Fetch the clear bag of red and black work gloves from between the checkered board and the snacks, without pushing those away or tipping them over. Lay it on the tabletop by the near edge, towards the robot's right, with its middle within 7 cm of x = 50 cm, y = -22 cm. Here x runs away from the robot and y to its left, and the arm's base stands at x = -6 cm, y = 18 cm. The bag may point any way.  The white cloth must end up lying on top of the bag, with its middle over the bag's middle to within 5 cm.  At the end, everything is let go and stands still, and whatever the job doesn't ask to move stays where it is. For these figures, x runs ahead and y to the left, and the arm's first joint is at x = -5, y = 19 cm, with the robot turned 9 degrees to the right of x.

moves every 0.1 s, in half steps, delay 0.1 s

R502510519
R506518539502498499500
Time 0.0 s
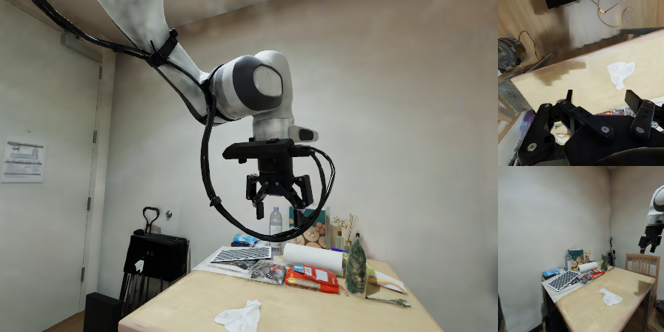C495 R514522358509599514420498560088e427434264

R509530565504498499500
R512538585506498498500
R516540593506498498500
R518540599506498498500
R519540600
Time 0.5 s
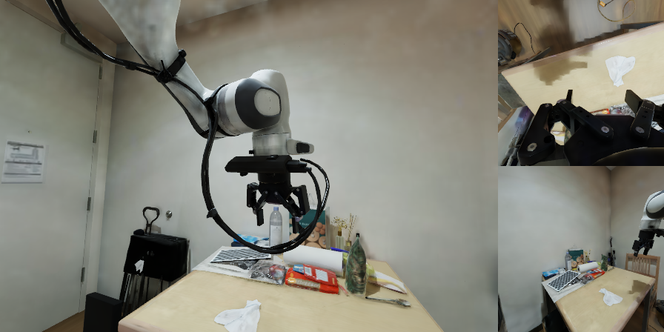C495 R515528368510598517419498558088e431433270

R520540605507500499500
R517530584
R518530586506500501500
R519532587504500499500
R520534597506498498500
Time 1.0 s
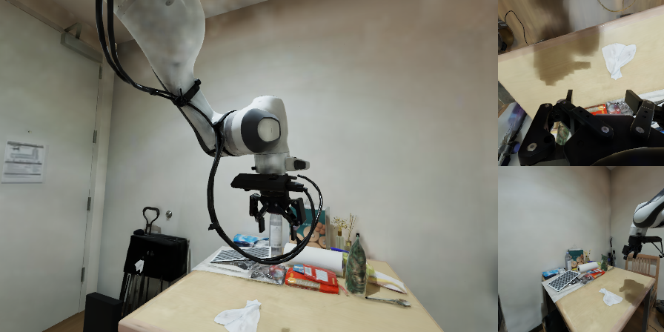C495 R517535383511597520418498557088e438433283

R517528581
R517532584506498501500
R518534589507498499500
R520536597507498499500
R517530581506498498500
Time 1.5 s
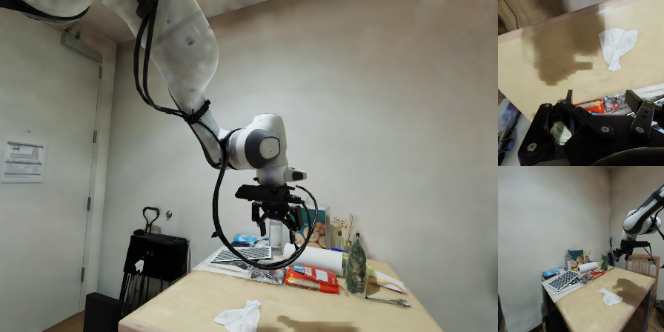C495 R519542396512596523417497556088e443435294

R518534586506496498500
R519534590506496498500
R521538599507496499500
R518532583504496499500
R519534587506496498500
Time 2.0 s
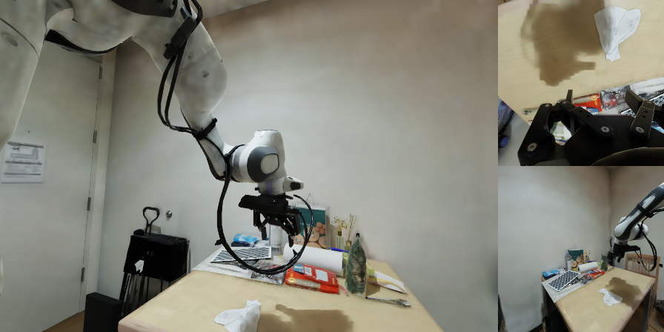C495 R521548409513596526417497555088e447439306

R519536590506494498500
R521538599509494498500
R517532584507496499500
R519536587507496499500
R520536589506496498500
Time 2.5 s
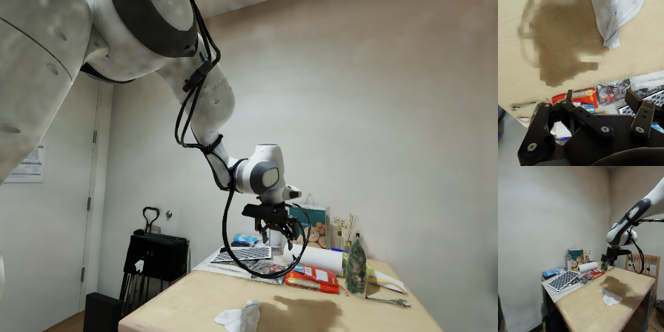C495 R523555423514595529416496554088e452445317

R521538599507494497500
R518532586506496498500
R518536589507496499500
R519538593507496499500
R521540602509496498500
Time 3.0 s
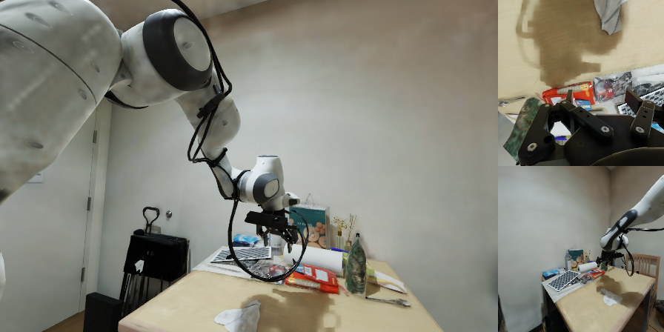C495 R525561436515594532415496552088e455453326

R518534586507496499500
R519536590507496499500
R520538595509496498500
R522540603509496498500
R518534586507498499500
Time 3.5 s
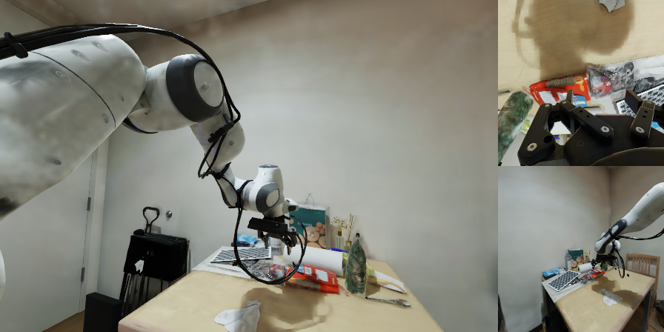C495 R527567449516593535413496550088e459462335

R518536586507498499500
R517534581507498499500
R514530578507498499500
R512526572506500501500
R511522561
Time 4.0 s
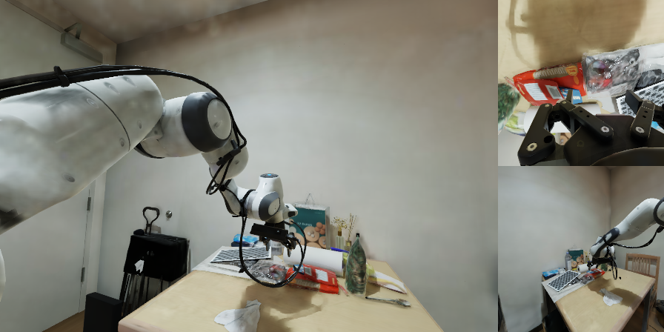C495 R529573461517591538412496547088e462473342

R509518552504500502500
R507516543
R505514535
R502512532
R503512529
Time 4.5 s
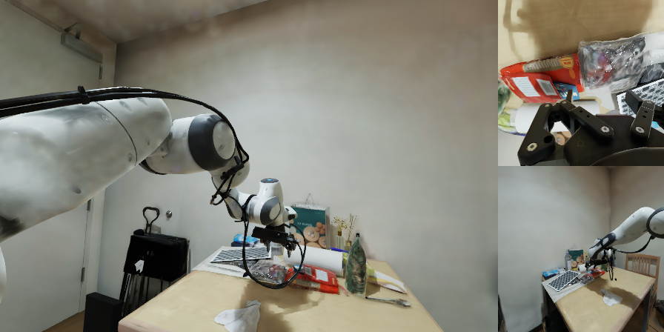C495 R531576468517590540412496547088e463481346

R503510529
R500510526
R501508520
R499506514
R499504511
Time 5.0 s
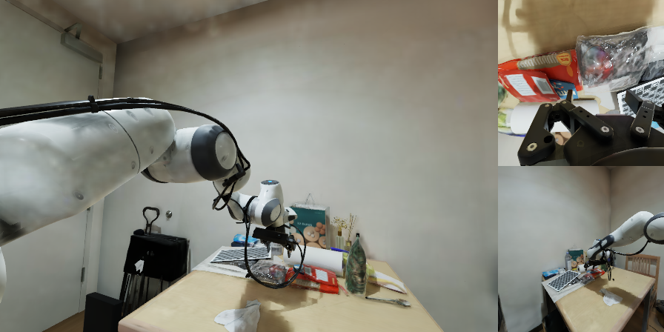C495 R531578471517590541412496546088e464485347

R498502507
R498502507
R497502505
R498504504
R498504504
R497504503
R497504503
R497502503
R498502504
R498502504
R497502503
R496524514498502501500
R495544522
R494566531499504498494
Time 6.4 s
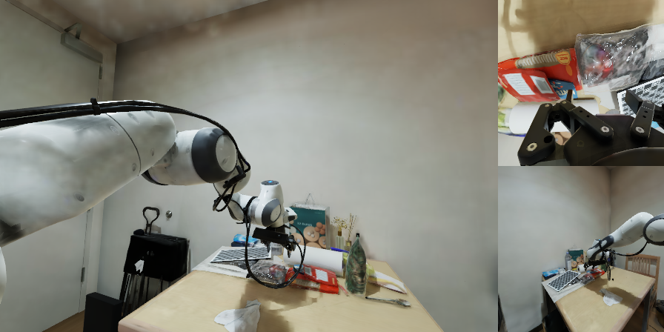C495 R531578472517590541412496547088e464488348

R498574535497506497494
R501564533496506495495
R508554529498504494500
R510544525
R512536518
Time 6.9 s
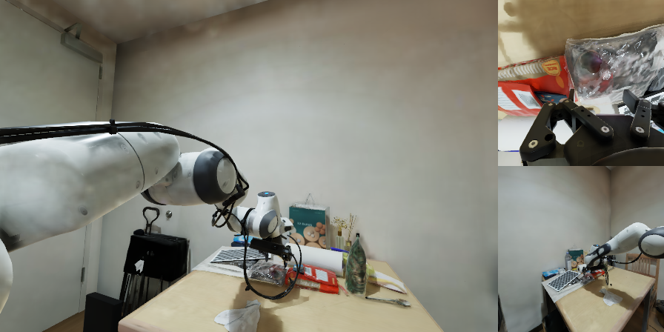C495 R529590476518590540412496548082e464498351

R513524513
R510520510
R509518508
R509520505
R509522505
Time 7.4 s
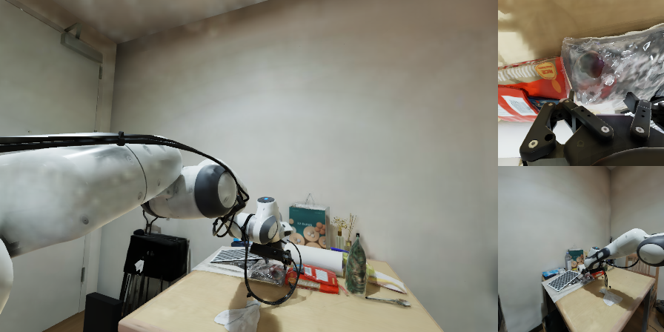C495 R530594478519589541412496548082e464504352

R510524502
R507522502
R507516502
R508510501
R507506499
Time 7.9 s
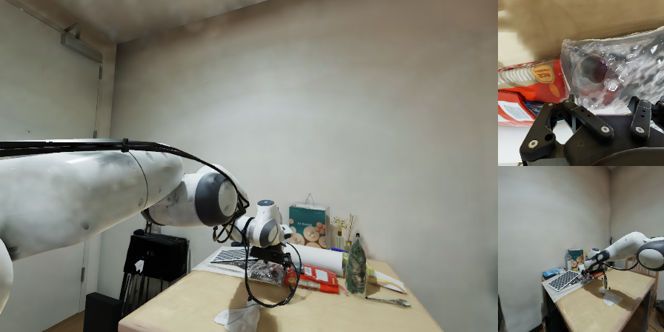C495 R530597479519589541412497548082e465508352

R509506498
R507506497
R507506497
R507504497
R507504497
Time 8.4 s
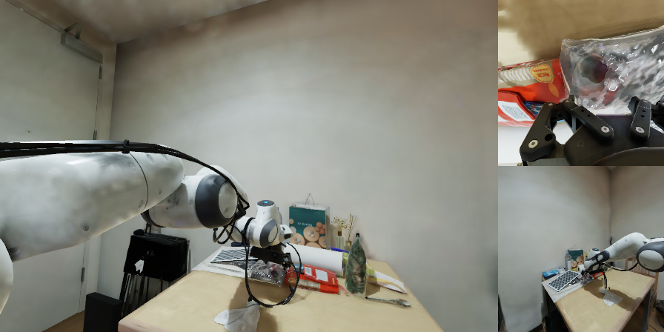C495 R530597480519589541412497548082e465509352

R509504495
R509504495
R508506494
R508506494
R508506494
R508506494496502501460
R508506494494502499460
R506506495497502500460
R502510496497500500460
R502512496497500500460
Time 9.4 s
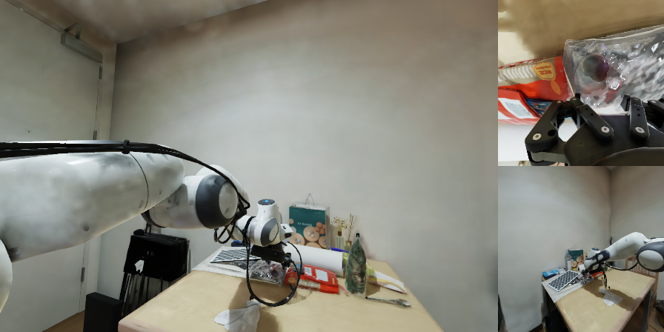C495 R531596480519589541413497548065e465509352

R502512496497500500460
R502512496497500500460
R502512496
R502512496
R502512496
R502512496
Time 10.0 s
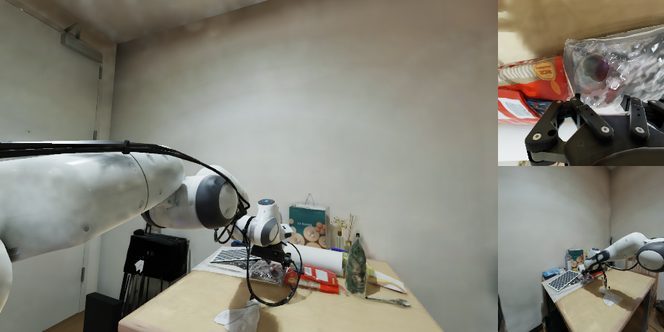C495 R531596480519589540412497548065e465509352

R502512496
R501512494
R501512494
R501510494
R501510494
R501510494
R501510494
R501510494
R501510494
R501510494
R501510494
R501510494
R501510494
R496492485
R490476475
R479444458
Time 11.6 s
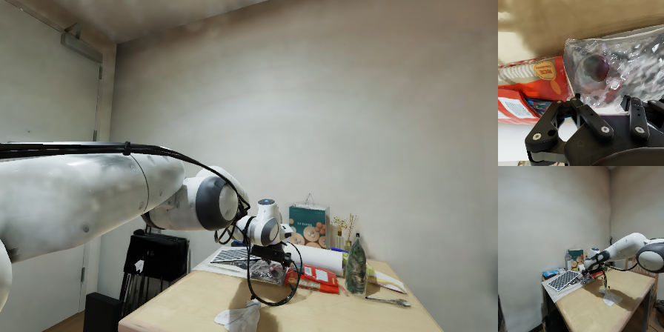C495 R531596480519590540412497548064e465508352

R468412438
R460380422
R451358408
R455382418
R472412405498502501490
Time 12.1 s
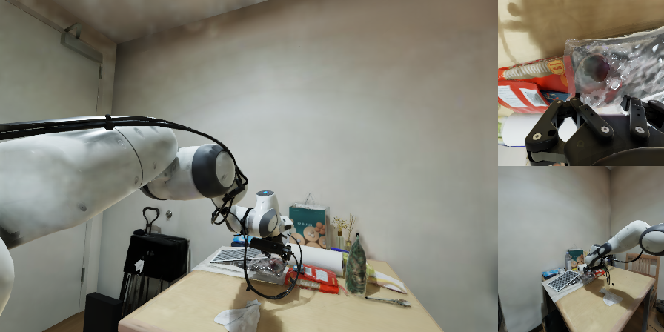C495 R530585473520590540413498550064e463493350

R490442395498506501490
R506460390500510500490
R519470387502512499490
R527472388503514500490
R530472391503516500490
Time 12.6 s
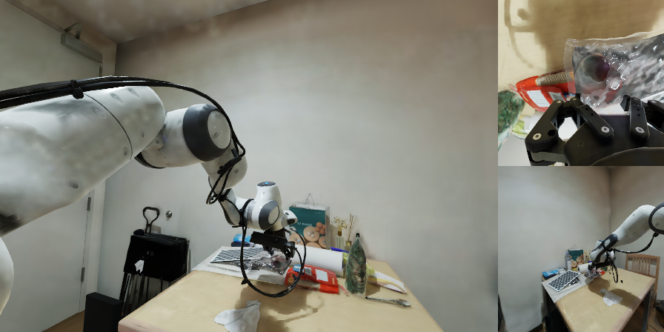C495 R532580459522591536416499554064e461477344

R516470418504512502490
R515468421506512501490
R517470419507514502490
R525472410507516502490
R516470428507512502490
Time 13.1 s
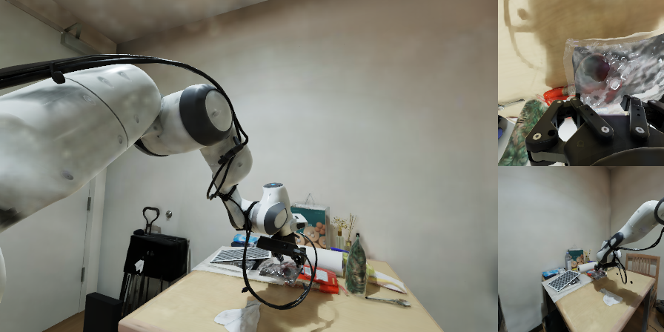C495 R540581445525591533420500560064e463471340

R519470425507514502490
R520470422508514501490
R526472412508516501490
R516470428507512499490
R519470425506512501490
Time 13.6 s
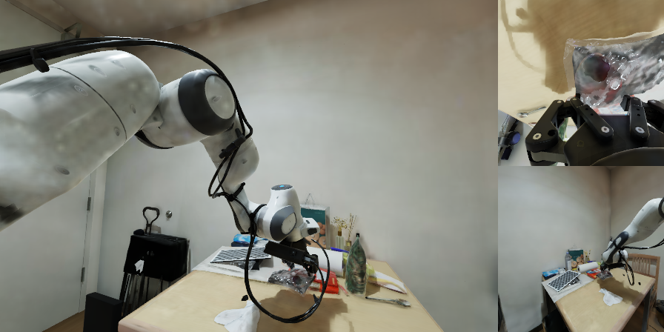C495 R548582432528591531426500567064e465467336

R520470422507512499490
R526470415507514499490
R517470429507510499490
R521470427507510499490
R521470424507512499490
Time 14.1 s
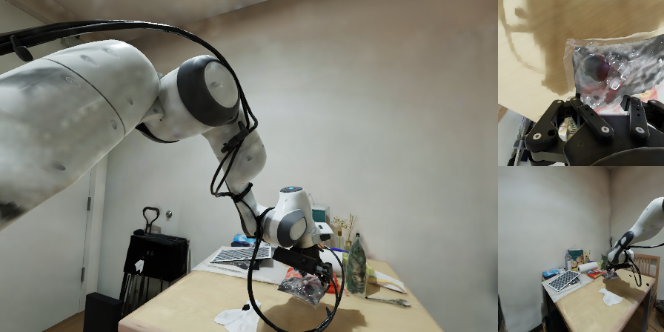C495 R555583420530591529431500573064e467465333

R526472415507512499490
R517470432507508499490
R519478428506510498490
R519484428506512498490
R517488429506512498490
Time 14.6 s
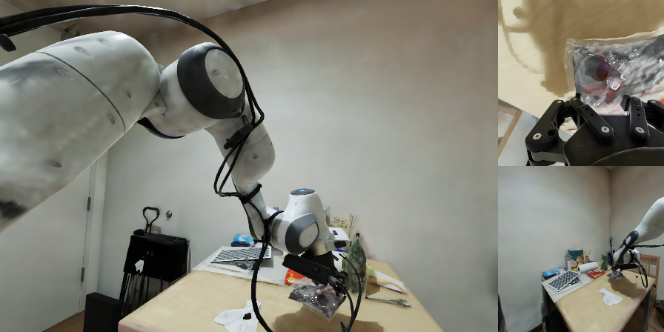C495 R562585408532591527437499578064e470463329

R519502431506508498490
R517512435506506498490
R509506454506502498490
R505514468506500498490
R501516479507498497490
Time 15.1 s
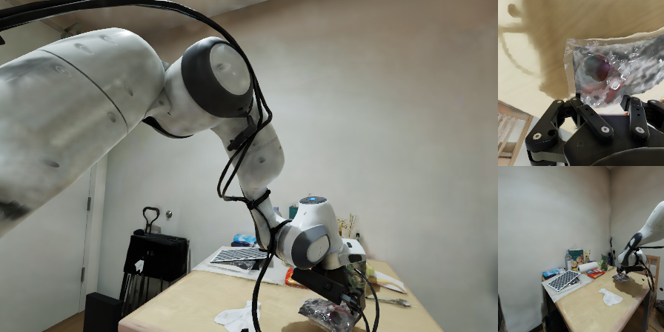C495 R567590396533591524442499581064e473464327

R500518484507498497490
R499514486507498497490
R500510487506500495490
R501502492506500495490
R501498494506498495490
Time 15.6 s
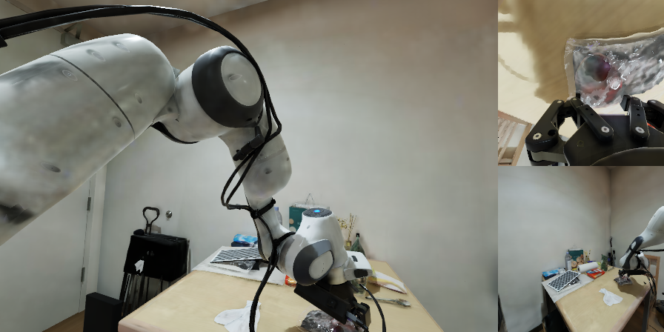C495 R568597393533591525442499581064e477466326

R499496496505498496490
R499496493505498496490
R499502493
R500504490
R498504491
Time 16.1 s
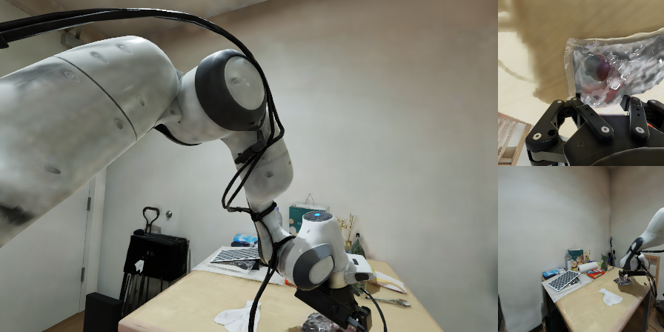C495 R569598393533591526442498581064e478467326

R498504491
R497504490
R497502490
R497502490
R495502491
R495502491
R495502491
R495502491
R495502491
R495504491
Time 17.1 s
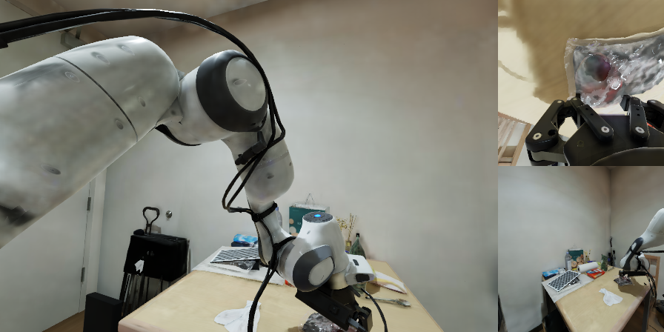C495 R569598393534590527441498581063e479468326

R495502491
R495502491
R495502491
R495502491498500501525
R495502491498500501525
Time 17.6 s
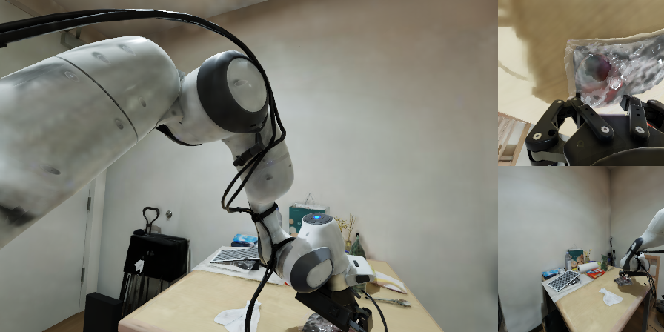C495 R569598393535590528441498581063e479468326

R495502491498500501525
R495500494500500500518
R494494499500500500510
R495488504
R497486505
